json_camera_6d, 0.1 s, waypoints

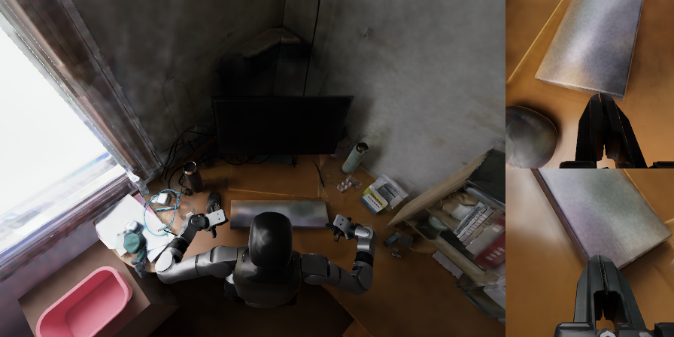R 320 243 1136, -64 -7 77, 50 -79 35, 0. L -109 220 1129, 67 7 74, 28 90 -34, 0. Camera 1164, 2 -47 -88
{"right": {"position": [0.320, 0.243, 1.136], "rotation": [-0.584, -0.606, -0.539, 0.500, -0.792, 0.350], "gripper": 0.000}, "left": {"position": [-0.109, 0.220, 1.129], "rotation": [0.684, -0.440, -0.581, 0.285, 0.895, -0.342], "gripper": 0.000}}

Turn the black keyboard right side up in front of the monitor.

{"right": {"position": [0.331, 0.236, 1.135], "rotation": [-0.602, -0.590, -0.538, 0.494, -0.805, 0.330], "gripper": 0.000}, "left": {"position": [-0.114, 0.217, 1.128], "rotation": [0.683, -0.446, -0.579, 0.305, 0.894, -0.328], "gripper": 0.000}}
